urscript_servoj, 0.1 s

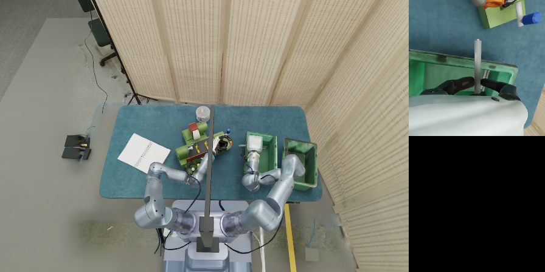R joints 54 -76 19 -125 -12 100 -58, 441 -232 220, 23 2 -97, 97 9 23, 9, tips 1 107 98, -20 121 130, -26 79 87, -42 75 79, -59 69 78. L joints -65 -111 -32 -90 28 66 -14, 446 -122 234, 15 -99 0, 99 15 0, 22, tips 1 94 114, 21 119 144, 30 69 105, 44 68 91, 58 62 77. Camera -152 -7 1407, 48 3 -88, 3 -100 -2
servoj([0.9495, -1.3247, 0.3376, -2.1733, -0.2140, 1.7535, -1.0141]) # right
rq_move(232) # right
set_thumb([0.001, 0.107, 0.098]) # right
set_index([-0.020, 0.121, 0.130]) # right
set_middle([-0.026, 0.079, 0.087]) # right
set_ring([-0.042, 0.075, 0.079]) # right
set_little([-0.059, 0.069, 0.078]) # right
servoj([-1.1343, -1.9429, -0.5632, -1.5660, 0.4856, 1.1596, -0.2383]) # left
rq_move(200) # left
set_thumb([0.001, 0.094, 0.114]) # left
set_index([0.021, 0.119, 0.144]) # left
set_middle([0.030, 0.069, 0.105]) # left
set_ring([0.044, 0.068, 0.091]) # left
set_little([0.058, 0.062, 0.077]) # left

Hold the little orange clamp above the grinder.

servoj([0.8998, -1.2476, 0.3531, -2.2309, -0.1260, 1.6998, -1.0130]) # right
rq_move(255) # right
set_thumb([0.001, 0.107, 0.099]) # right
servoj([-1.1352, -1.9438, -0.5650, -1.5633, 0.4877, 1.1634, -0.2387]) # left
rq_move(255) # left
